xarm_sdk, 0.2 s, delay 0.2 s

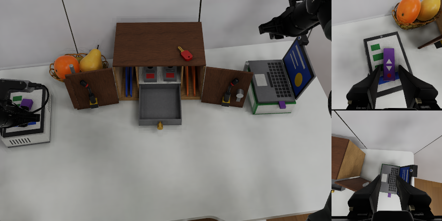R 508 -359 234, 50 3 -87, 6 -100 1, 36. L 452 361 75, 54 -14 -83, -24 -97 1, 44. Camera -125 36 869, 56 -8 -83, -14 -99 0
right.set_servo_cartesian([507.7, -359.2, 234.3, 179.5, -30.0, 3.9])
right.set_gripper_position(308)
left.set_servo_cartesian([452.4, 360.5, 74.6, 179.2, -34.0, -13.6])
left.set_gripper_position(373)

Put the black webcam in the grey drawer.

right.set_servo_cartesian([504.4, -451.1, 226.3, 180.5, -30.2, -5.1])
right.set_gripper_position(306)
left.set_servo_cartesian([452.7, 360.6, 74.7, 179.3, -34.0, -13.6])
left.set_gripper_position(377)
